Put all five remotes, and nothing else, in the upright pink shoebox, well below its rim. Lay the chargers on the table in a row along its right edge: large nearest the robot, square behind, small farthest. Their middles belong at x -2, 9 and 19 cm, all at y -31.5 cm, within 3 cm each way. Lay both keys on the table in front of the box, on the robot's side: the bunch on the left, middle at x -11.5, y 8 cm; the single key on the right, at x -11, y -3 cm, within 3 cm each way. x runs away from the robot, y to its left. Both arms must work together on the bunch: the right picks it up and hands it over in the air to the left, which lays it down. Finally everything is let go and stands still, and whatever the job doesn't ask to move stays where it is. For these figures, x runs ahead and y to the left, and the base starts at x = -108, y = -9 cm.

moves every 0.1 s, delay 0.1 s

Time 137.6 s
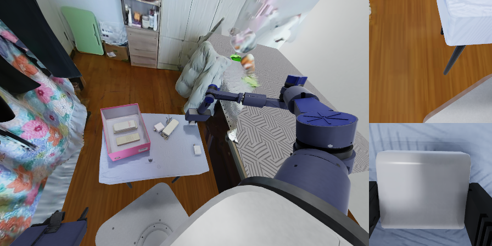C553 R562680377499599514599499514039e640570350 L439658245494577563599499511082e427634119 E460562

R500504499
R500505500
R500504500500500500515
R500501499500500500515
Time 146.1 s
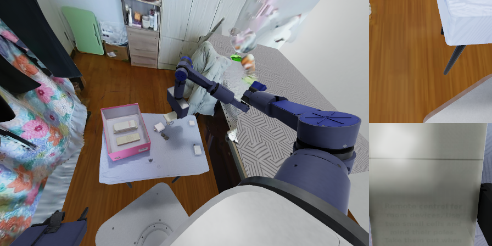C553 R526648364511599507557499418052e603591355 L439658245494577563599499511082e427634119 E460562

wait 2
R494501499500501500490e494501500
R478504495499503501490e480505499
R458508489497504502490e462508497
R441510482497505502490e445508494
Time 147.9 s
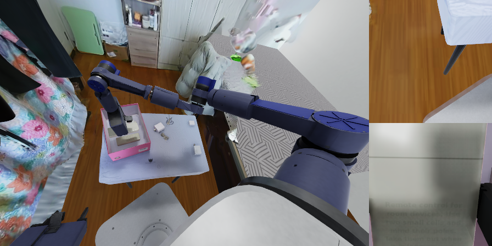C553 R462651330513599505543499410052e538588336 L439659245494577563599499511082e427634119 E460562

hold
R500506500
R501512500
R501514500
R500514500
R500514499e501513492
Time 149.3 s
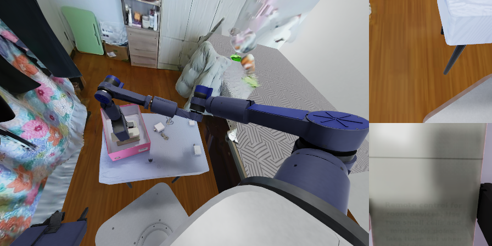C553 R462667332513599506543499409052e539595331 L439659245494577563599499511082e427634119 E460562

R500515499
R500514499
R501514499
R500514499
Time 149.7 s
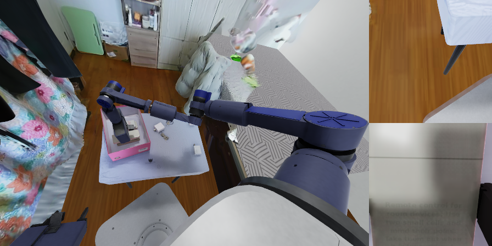C553 R462672332513599505542499409052e539599329 L439659245494577563599499511082e427634119 E460562

R500513500
R500510499
R501507499
R501504500500500500514
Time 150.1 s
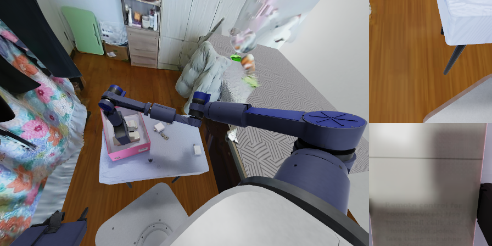C553 R462677331513599505542499409052e539600327 L439659245494577563599499511082e427634119 E460562

R500502500500500500514e501505496
R500500500500500500508e501504496
hold
hold
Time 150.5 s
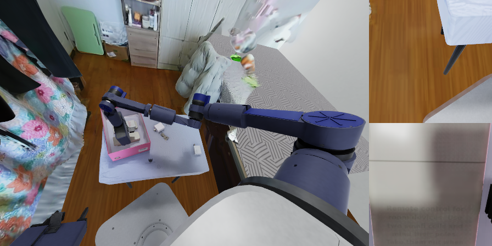C553 R462678332513599506542499409065e539601326 L439659245494577563599499511082e427634119 E460562

hold
R500495500
R500490500
R500488500
R500487500
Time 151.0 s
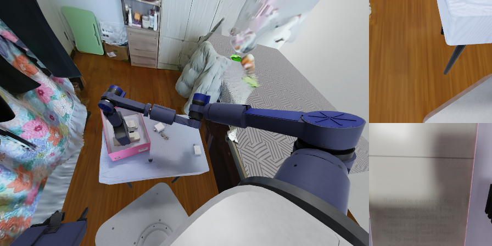C553 R462676331513599506543499410065e539601327 L439659245494577563599499511082e427634119 E460562

R500487500
R500487500
R500487501
R500487501
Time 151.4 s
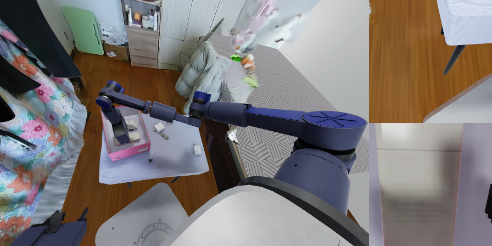C553 R462670330513599505543499410065e539599328 L439659245494577563599499511082e427634119 E460562

R500488500
R500488500e500502498
R500487500e500503497
R500487500
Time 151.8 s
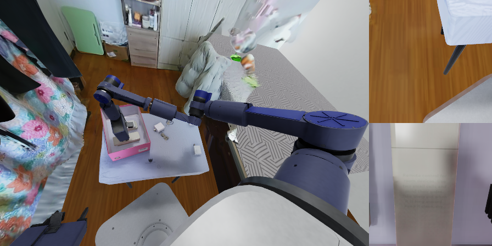C553 R462664331513599506543499410065e539598329 L439659245494577563599499511082e427634119 E460562

R501488500
R500488500
R500487500
R500487500
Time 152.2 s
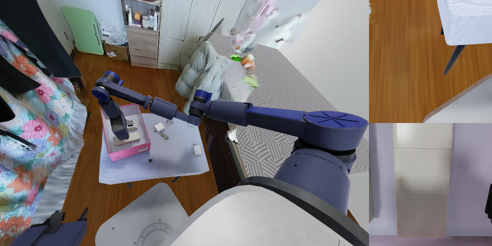C553 R462660330513599505543499410065e539598329 L439659245494577563599499511082e427634119 E460562

R500487500
R500487501
R500493501
Re500504496
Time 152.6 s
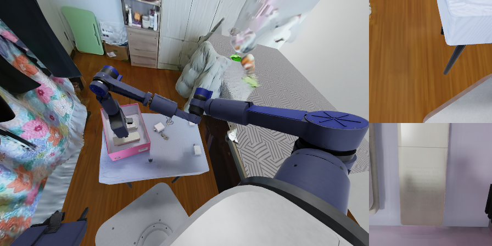C553 R462655331513599505543499410065e538596330 L439659245494577563599499511082e427634119 E460562

Re500505496
hold
hold
hold
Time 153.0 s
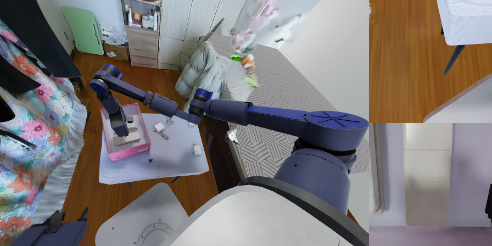C553 R462654332513599506542500409065e539597330 L439659245494577563599499511082e427634119 E460562

R504500506500499500500e506501505
R517500521501496501500e521500518
R534501539502493502500e541499533
R551501549502490502500e557495543
R563500550501488500500e568490545
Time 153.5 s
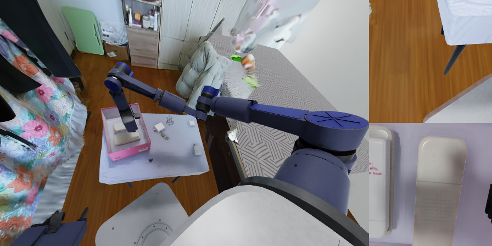C553 R472654341511599508550501414065e550596338 L439659245494577563599499511082e427634119 E460562

R570499543500488499500e571485540
R569497532500489498500e568482532
R558497521500491498500e556483522
R537498511499495498500e535489512
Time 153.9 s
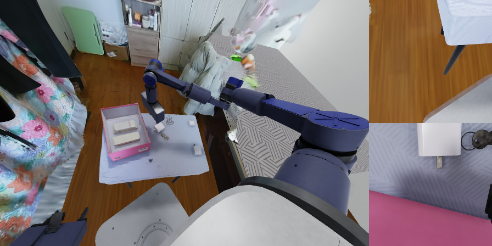C553 R499653357510599509565500424065e576591353 L439659245494577563599499511082e427634119 E460562

R515499505e514496504
R503500502
hold
hold
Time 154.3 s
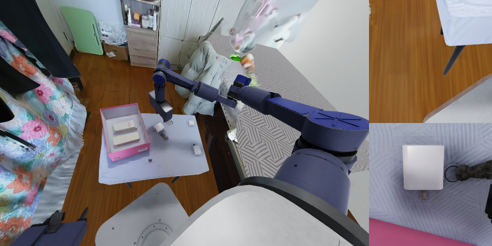C553 R506653359512599509567499425065e584588356 L439659245494577563599499511082e427634119 E460562

hold
R499506500
R499511500
R499513500
R500514500
R500514500
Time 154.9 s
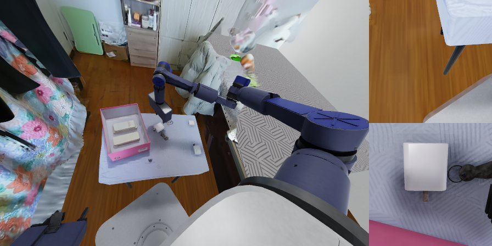C553 R505657359511599509567499426065e583590355 L439659245494577563599499511082e427634119 E460562

R500514500
R500514500
R500514500
R499514500500499500500
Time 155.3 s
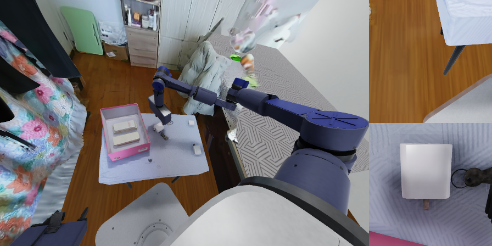C553 R505662360511599509567499426065e584592354 L439659245494577563599499511082e427634119 E460562

R500514500
R500514500
R500514500
R499514499
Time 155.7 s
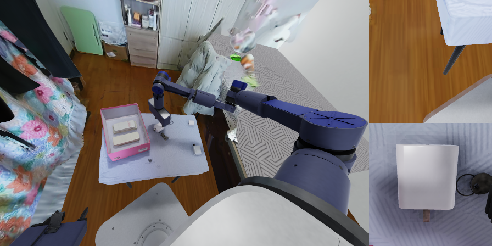C553 R505668360511599509567499426065e584594353 L439659245494577563599499511082e427634119 E460562

R500514499
R500514500
R500514500
R500514499
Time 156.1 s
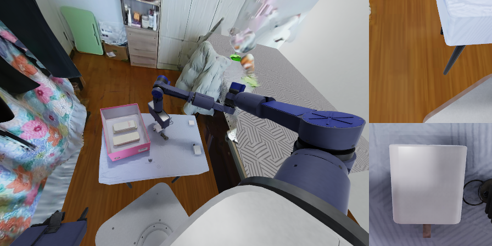C553 R505674360511599509567499426065e583596351 L439659245494577563599499511082e427634119 E460562

R500514499
R499514500
R500512500
R500507499
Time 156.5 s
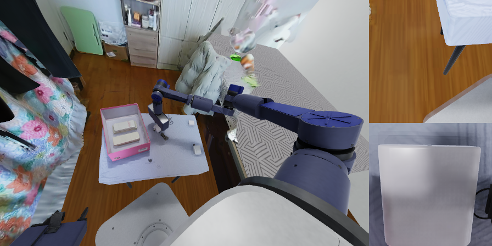C553 R505679360511599509567499426065e583598350 L439659245494577563599499511082e427634119 E460562

R500506499
R500506500
R500504500
R499502500
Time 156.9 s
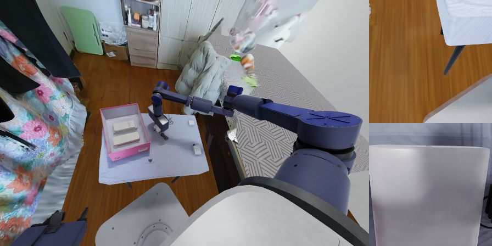C553 R505682360511599509567499426065e583599349 L439659245494577563599499511082e427634119 E460562

R500501500500499500475
R500501499500499500475
R500501499500500500486
R500500500500500500491
